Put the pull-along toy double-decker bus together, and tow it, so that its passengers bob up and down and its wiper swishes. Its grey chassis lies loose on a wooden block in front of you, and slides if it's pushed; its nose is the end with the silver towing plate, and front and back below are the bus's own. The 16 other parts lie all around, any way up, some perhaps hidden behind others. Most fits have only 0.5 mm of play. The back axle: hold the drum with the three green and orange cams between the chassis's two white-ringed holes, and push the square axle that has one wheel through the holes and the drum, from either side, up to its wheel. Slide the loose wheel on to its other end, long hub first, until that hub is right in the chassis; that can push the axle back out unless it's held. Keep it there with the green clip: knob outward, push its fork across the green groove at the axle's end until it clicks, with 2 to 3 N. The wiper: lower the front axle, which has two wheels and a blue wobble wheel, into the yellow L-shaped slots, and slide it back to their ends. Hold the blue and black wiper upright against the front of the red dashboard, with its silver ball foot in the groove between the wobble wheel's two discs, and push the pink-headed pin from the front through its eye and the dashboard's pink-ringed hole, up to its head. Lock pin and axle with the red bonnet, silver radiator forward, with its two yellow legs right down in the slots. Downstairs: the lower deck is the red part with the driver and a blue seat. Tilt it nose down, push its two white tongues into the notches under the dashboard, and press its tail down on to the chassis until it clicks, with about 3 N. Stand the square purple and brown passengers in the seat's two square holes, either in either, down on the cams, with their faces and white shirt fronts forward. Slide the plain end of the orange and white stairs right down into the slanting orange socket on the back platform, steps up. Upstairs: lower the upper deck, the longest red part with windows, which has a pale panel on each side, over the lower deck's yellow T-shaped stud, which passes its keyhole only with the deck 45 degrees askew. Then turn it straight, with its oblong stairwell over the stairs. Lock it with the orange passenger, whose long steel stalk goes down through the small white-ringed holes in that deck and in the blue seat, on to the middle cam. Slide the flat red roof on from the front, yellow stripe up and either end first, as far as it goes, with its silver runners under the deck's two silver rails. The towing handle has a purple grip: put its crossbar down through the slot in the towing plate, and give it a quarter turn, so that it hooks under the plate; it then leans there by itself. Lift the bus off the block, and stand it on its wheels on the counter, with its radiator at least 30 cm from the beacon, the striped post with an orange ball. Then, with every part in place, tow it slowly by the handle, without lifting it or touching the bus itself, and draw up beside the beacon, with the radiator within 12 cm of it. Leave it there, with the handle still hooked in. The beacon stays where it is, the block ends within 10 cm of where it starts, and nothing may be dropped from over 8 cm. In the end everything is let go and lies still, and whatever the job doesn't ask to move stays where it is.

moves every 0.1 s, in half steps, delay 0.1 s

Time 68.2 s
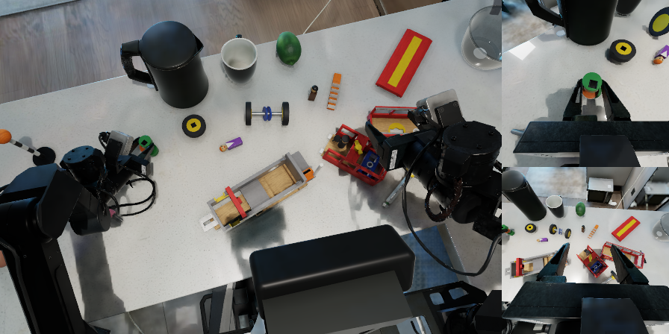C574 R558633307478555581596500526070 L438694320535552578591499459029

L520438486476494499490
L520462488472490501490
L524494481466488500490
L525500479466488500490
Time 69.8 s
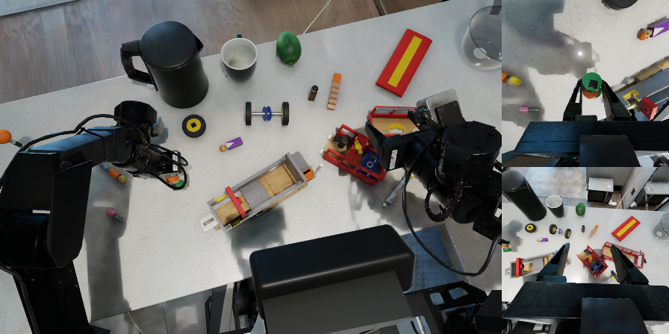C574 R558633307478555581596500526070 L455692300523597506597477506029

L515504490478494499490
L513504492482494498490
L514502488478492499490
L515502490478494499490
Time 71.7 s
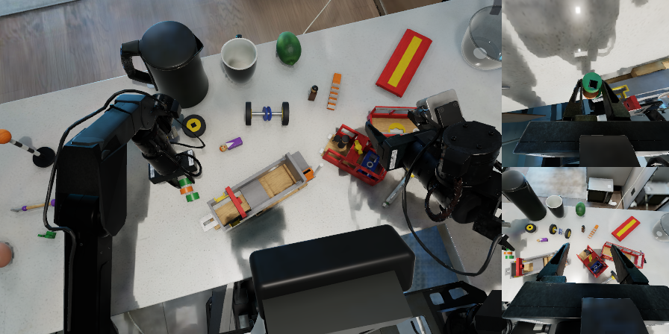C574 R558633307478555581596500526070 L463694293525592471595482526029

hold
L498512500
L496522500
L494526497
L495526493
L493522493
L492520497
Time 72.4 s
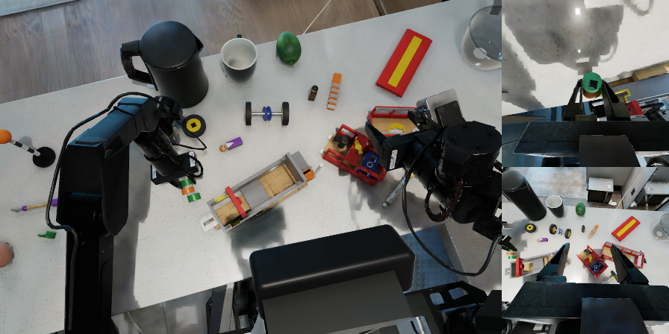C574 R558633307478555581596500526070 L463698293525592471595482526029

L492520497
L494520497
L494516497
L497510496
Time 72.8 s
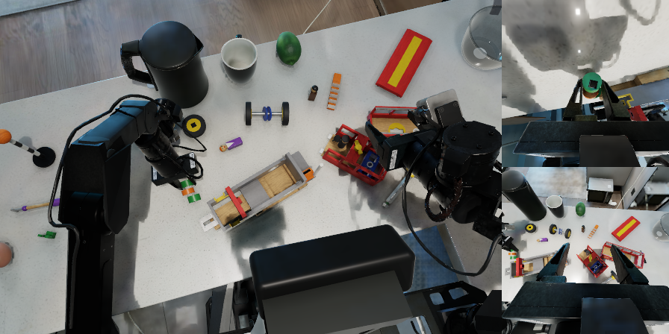C574 R558633307478555581596500526070 L463700293525592471595482526029

L495508495
L494506497
L496506498
L496504498
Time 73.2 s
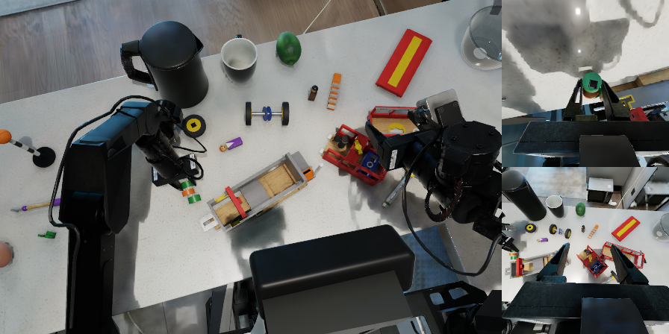C574 R558633307478555581596500526070 L463701293525592471595482526029

L496504498
L496504500
L496502500
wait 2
L504498502502500500520
L506494503504500500520
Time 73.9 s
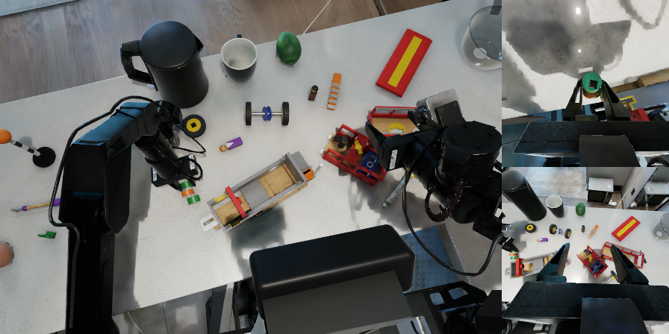C574 R558633307478555581596500526070 L462701293525592471595482526030

L506496501502500500517
L504494498
L493468509
L480440520
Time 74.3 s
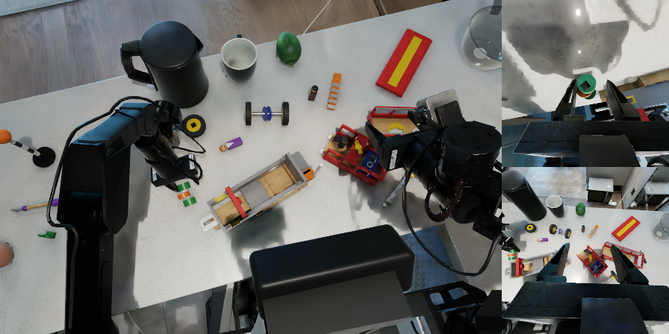C574 R558633307478555581596500526070 L462701293525592471595482526048

L488436517517496506500
L498450502531494510500
L507462475533496512500
L514476465533496512500
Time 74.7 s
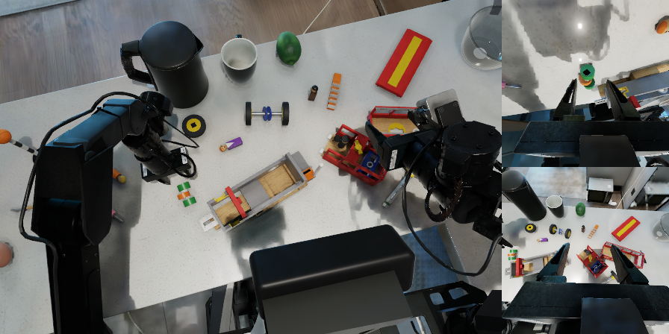C574 R558633307478555581596500526070 L459691295521597485595484527048

L511488473517498506500
L509492473513498506500
L506494485519496506500
L509490475519498506500
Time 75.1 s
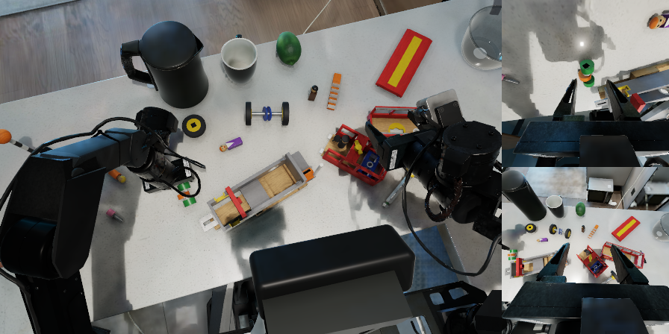C574 R558633307478555581596500526070 L460689292515599501595486527048

L508492485512498503500
L508494485512498503500
L507494489515498506500
L510492481515498506500
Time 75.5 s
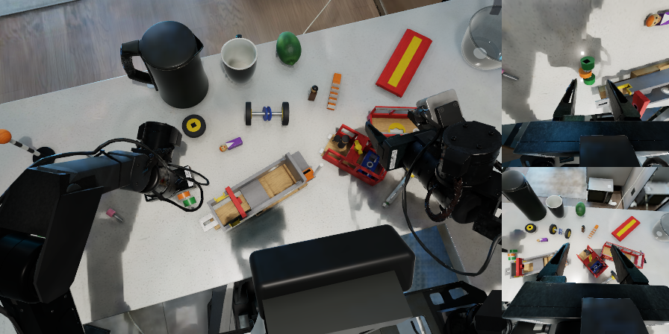C574 R558633307478555581596500526070 L461688289511599512595487528048

L510492483516498504500
L508496487510500503500
L505498493
L504498498
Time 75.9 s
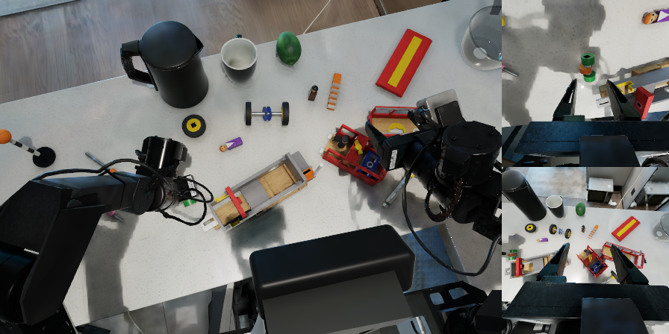C574 R558633307478555581596500526070 L461687287507598520595487527048

L504498498
L504498498
L504498498
L504498498
hold
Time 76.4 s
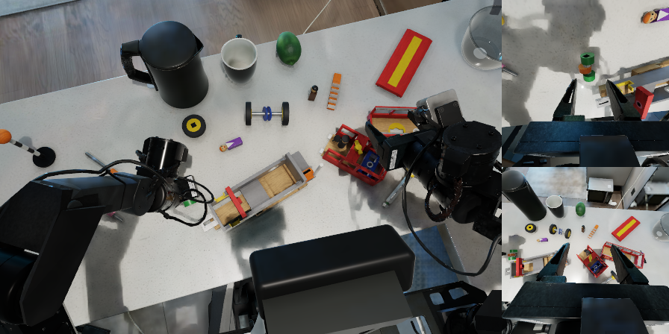C574 R558633307478555581596500526070 L462687287507598520595487527048

hold
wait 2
L504510497486494498500
L509522491474490499500
L507532495470488500500
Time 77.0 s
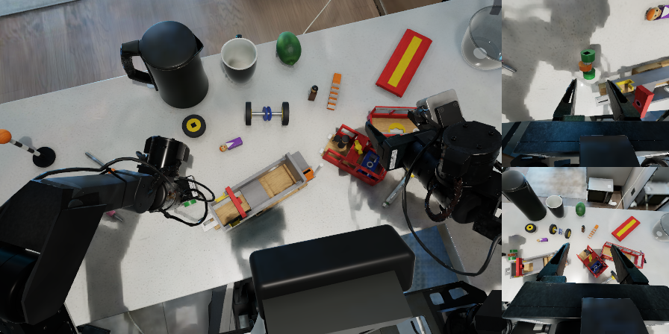C574 R558633307478555581596500526070 L462688286507599515594489531048

L501534492469488502500
L498536496480492502500
L498536502492496501500
L498532500
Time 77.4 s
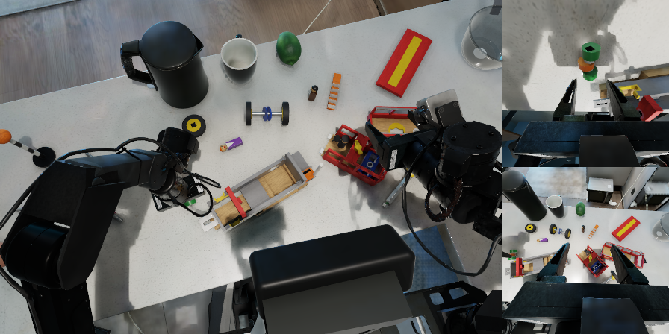C574 R558633307478555581596500526070 L463694284506600499593495537048

L498528500498498500500
L498522500
L496520498
L496518498
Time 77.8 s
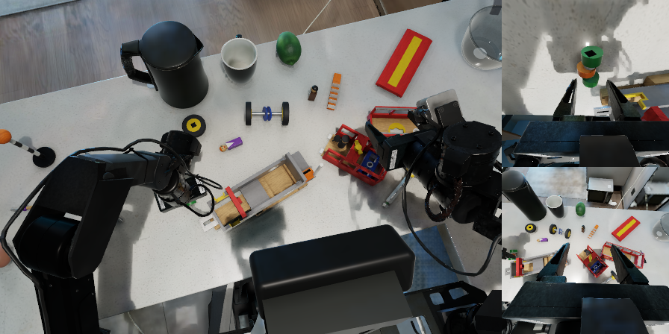C574 R558633307478555581596500526070 L464698284506600498592495538048

L496518498
L496520498
L496516498
L496510498498500502460
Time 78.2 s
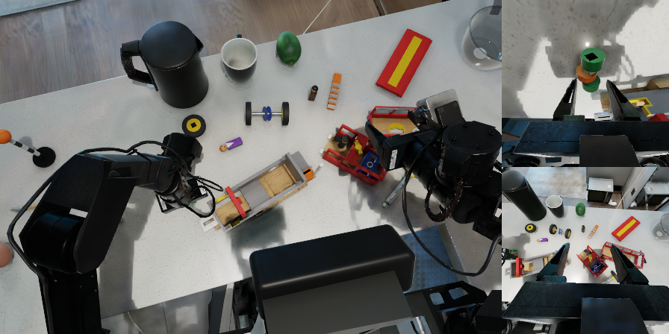C574 R558633307478555581596500526070 L464701284506600498592495538048

L496504500498500500460
L498502500498500500465
L496502500498500500471
L496502502498500500471
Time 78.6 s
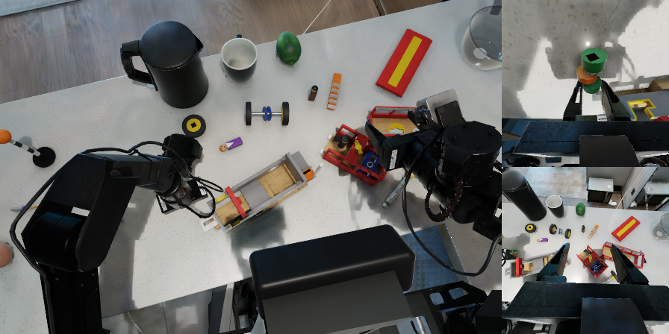C574 R558633307478555581596500526070 L464702284506600497592496538029

L496502502500500500471
hold
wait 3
R519518496491504507500 L502472502
R537538492482508514500 L504442502
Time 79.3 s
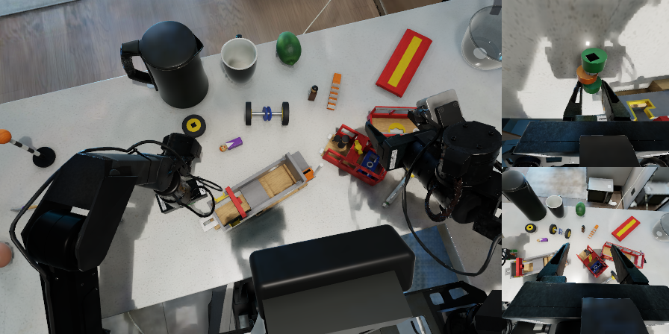C574 R558633307477555580596502527070 L463702284506600496592496538029

R549544494481512510500 L507430507
R553548494478514512500 L510452513506500499490
R553552494478514517500 L511480505
R543538495485510510500 L508494497
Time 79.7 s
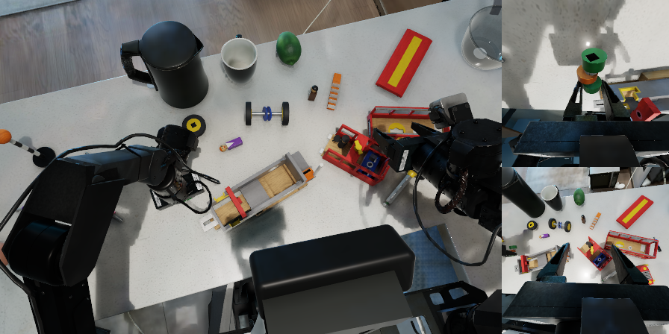C574 R565642306474563573597516520070 L463693285505600497592496539029

R545538495485512510500 L506496497
R547548494478514517500 L508496499
R543540495483512510500 L508496499
R545542495483512510504 L504496498
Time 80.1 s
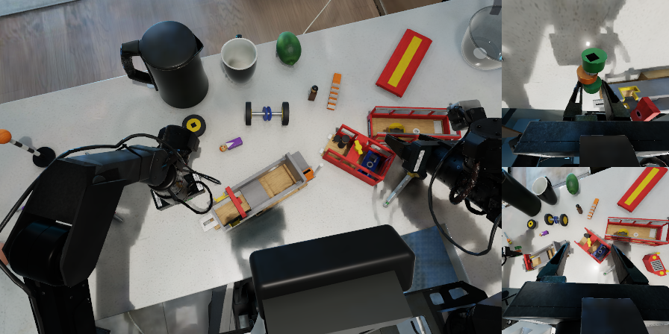C574 R573651305473570566596528509070 L464693284505600497592496539029

R547548494480512518500
R543542495483512510500
R545544493481512510500
R545548493478512517500
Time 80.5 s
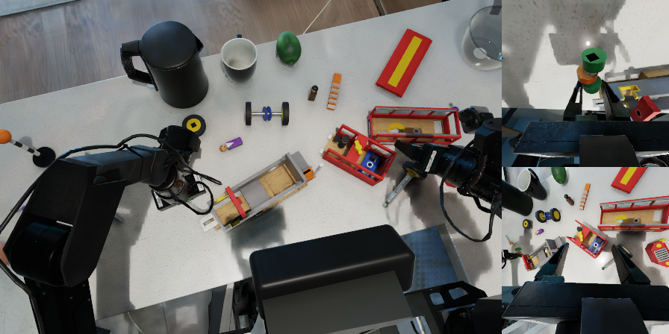C574 R579657304469574560593538502074 L464693284505600497592496538029

R543540495483514510500
R545542493481512510500
R547546494480510518500
R543540497483512510500
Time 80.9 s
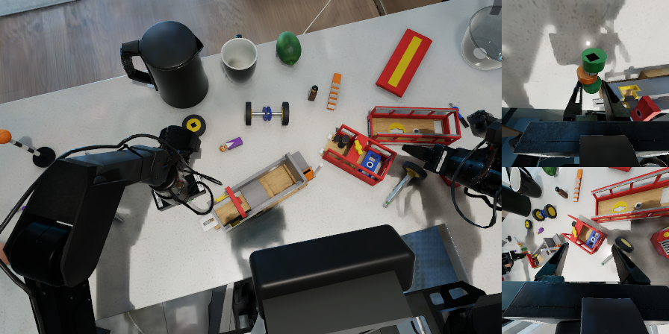C574 R585664302464577552588547492074 L464693284505600497592496538029

R543542495480512512500
R545544495480512518500
R541538497483512510500
R537540492483510510505
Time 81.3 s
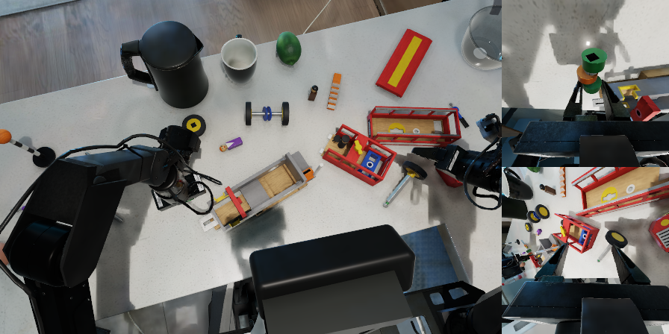C574 R593672302459580544582553479074 L464693284505600497592496538029

R535534494484508514505
R541540495482512514500
R527526495487508507500
R520518498491506505500
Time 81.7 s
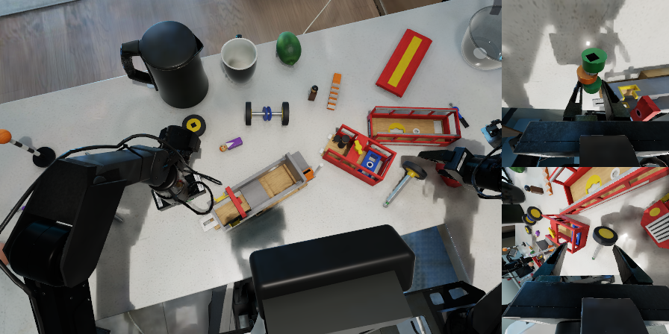C574 R599679300455581538576557469078 L464693284505600497592496538029

R518516498491504507500
R520518498491506507500
R519516496493506505500
R514512498495504505500
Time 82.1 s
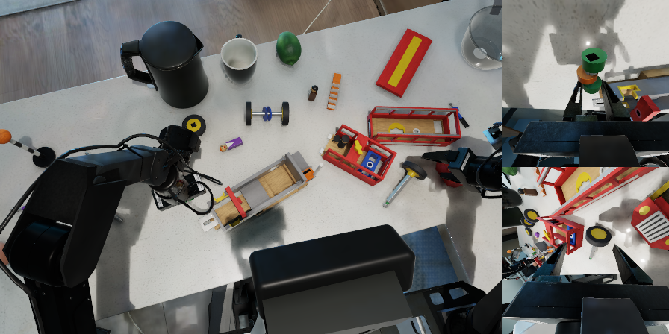C574 R601682300452581535573558464078 L464693284505600497592496538029

R514512498493504505500
R514512498493504505500
R514512498496504503500
R510508499
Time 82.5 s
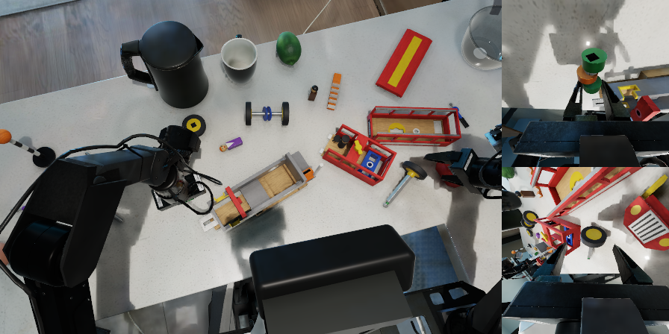C574 R604684300450580533570559460078 L464693284505600497592496538029

R506504499
hold
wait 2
R491518505498500500500
R481532510496502500500
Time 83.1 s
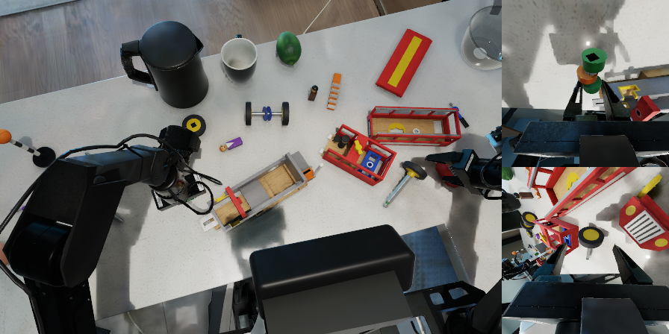C574 R604685300451580533569559459078 L464693284505600497592496538029

R477536505
R478530501
R482526502496498498500
R483522504
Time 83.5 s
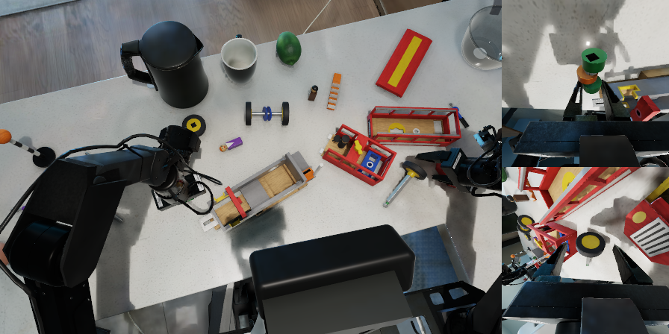C574 R601691302451581532569558458078 L464693284505600497592496538029

R487516505
R490514503
R492510501
R492510501
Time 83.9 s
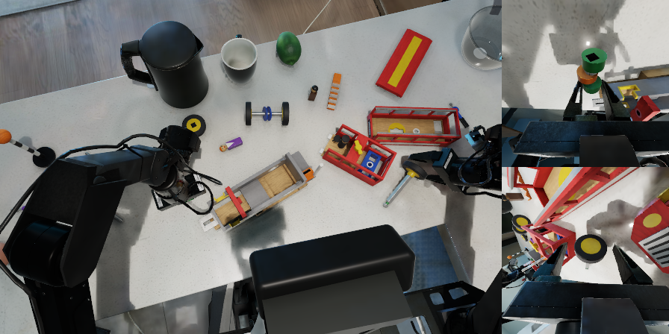C574 R599694303452582531570558458078 L464693284505600497592496538029

R492512503
R490514503
R492508499498500500460
R496504498498500500460
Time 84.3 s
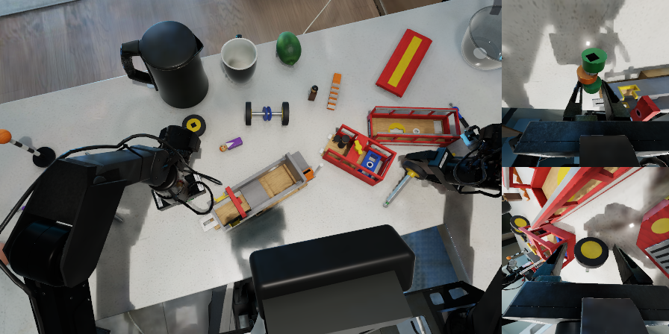C574 R598696304452582531570558458072 L464693284505600497592496538029

R498500500500500500460
R498500500500500500460
R498500498500500500460
R498500500500500500460
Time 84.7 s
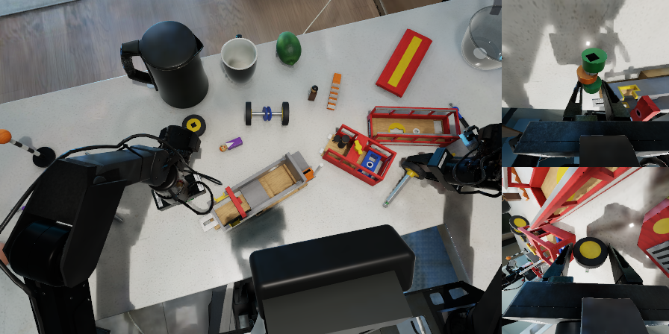C574 R598696304452582531570558458059 L464693284505600497592496538029

hold
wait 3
R500466498502494496490 L516458502503498494490
R500430496505488493490 L530416506503498490490
R495434493509480491490 L544406515508500487490
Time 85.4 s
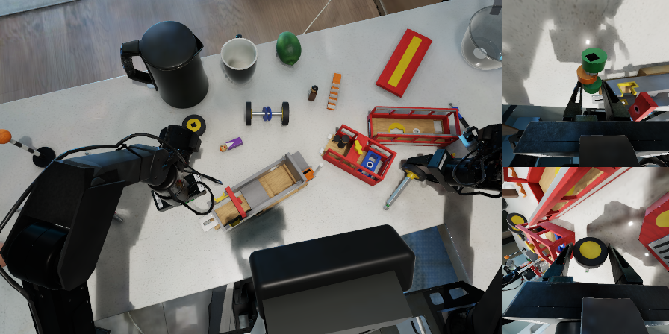C574 R597693301452583528572556458059 L465689283507600496592495539029

R493458493513476492490 L550424518508500485490
R488484480507478493490 L551442510504500484490
R487490476505478493490 L559456511502498482490
R486488480507476493490 L569466514504498480490
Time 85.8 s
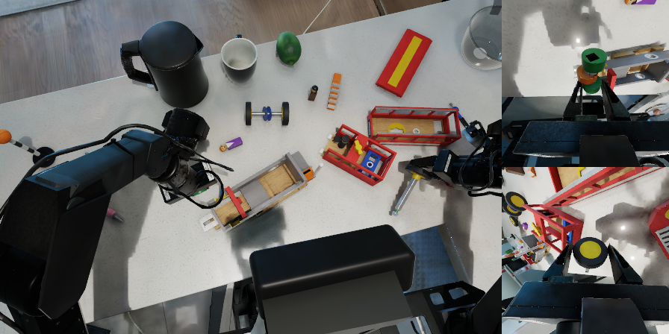C574 R596687299452584526580554475059 L475674286517598500590484540029

R490488483507476493490 L573472513505500478490
R490490483507476491490 L575480511503500478490
R488490480507478491490 L575486511503498478490
R488490480507476493490 L577488511505500478490
